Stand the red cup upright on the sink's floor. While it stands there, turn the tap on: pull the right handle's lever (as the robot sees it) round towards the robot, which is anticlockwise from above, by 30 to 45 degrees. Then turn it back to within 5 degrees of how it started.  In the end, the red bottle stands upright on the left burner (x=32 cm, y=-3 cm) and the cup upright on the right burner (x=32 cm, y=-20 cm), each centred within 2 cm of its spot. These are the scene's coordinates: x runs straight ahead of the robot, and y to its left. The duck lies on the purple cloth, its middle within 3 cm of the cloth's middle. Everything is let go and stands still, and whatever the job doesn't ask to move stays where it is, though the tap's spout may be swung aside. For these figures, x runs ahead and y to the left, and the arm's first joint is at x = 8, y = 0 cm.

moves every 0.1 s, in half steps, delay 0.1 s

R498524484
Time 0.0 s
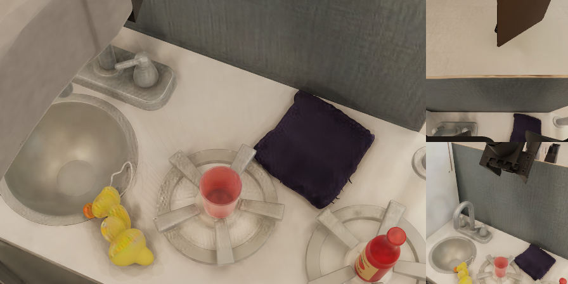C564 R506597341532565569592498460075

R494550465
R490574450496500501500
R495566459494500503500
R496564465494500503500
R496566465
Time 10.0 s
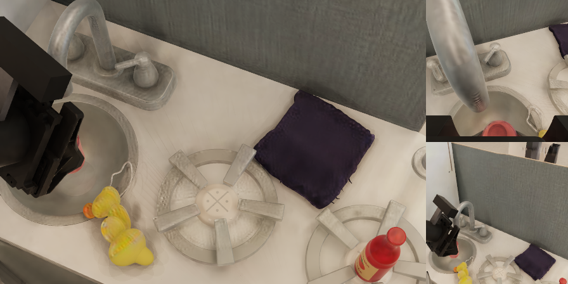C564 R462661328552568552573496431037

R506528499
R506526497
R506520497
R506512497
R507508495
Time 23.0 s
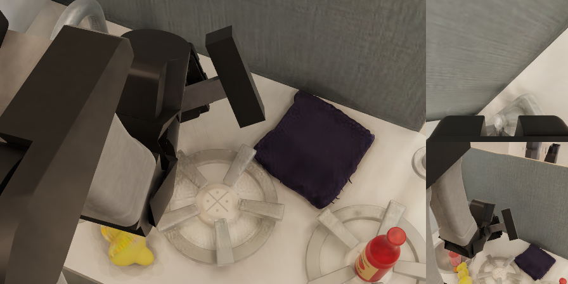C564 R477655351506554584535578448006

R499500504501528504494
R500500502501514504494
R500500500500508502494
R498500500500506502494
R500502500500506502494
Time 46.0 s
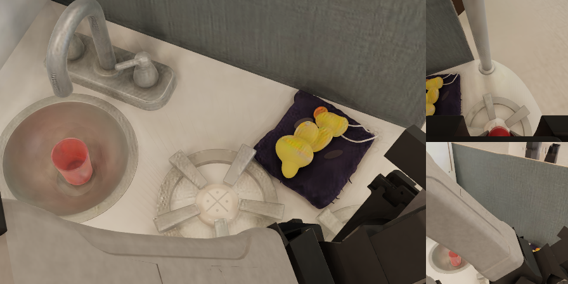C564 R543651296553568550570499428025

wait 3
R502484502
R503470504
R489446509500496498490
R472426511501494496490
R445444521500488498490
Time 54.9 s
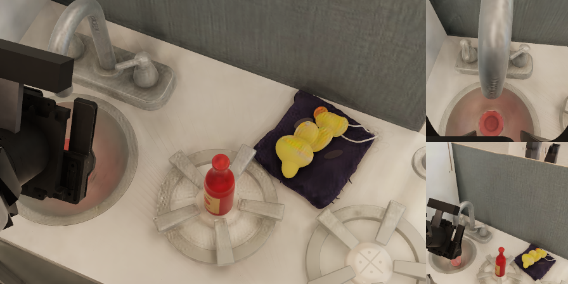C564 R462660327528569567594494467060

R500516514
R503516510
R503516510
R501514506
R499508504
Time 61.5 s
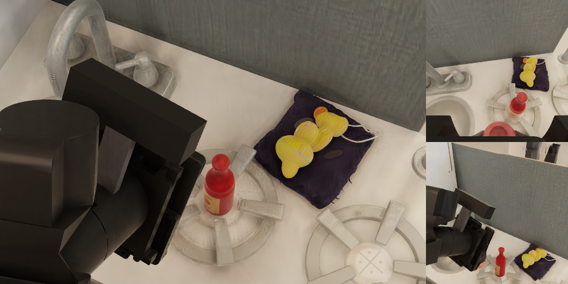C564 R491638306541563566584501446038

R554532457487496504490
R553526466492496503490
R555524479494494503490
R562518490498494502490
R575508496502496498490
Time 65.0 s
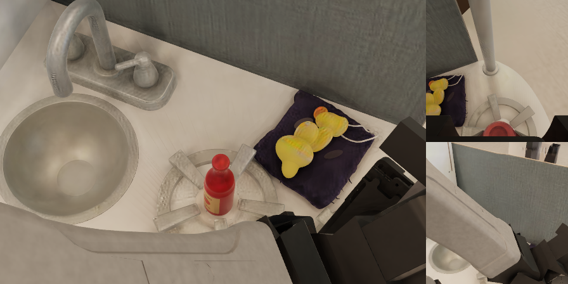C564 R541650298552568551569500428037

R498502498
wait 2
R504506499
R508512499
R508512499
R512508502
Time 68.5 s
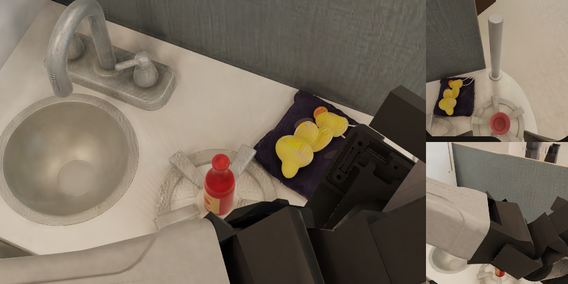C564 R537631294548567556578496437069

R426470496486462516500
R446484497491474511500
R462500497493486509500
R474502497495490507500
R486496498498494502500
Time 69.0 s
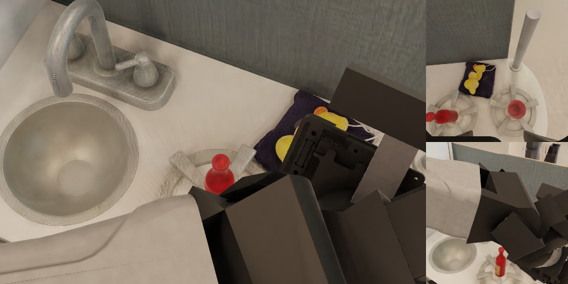C564 R528627294533574559587499451069

R492494501498494500500
R496492501
R500492502
R502492502
R502496502
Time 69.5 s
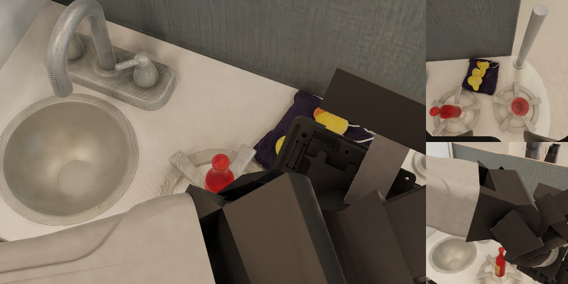C564 R526627293531575559589500454069

hold
hold
hold
hold
hold
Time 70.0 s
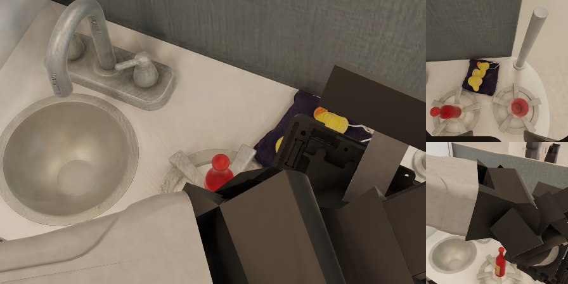C564 R526626293531574559589499454069

hold
hold
hold
hold
hold
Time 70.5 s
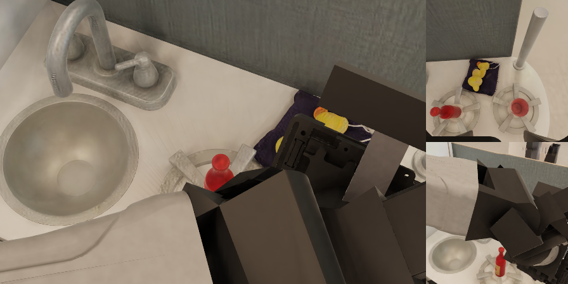C564 R526626293531574559589499454069

hold
hold
hold
hold
hold
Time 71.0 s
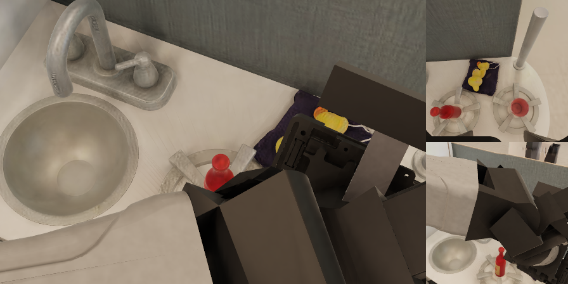C564 R526626293531574559589499454069

done
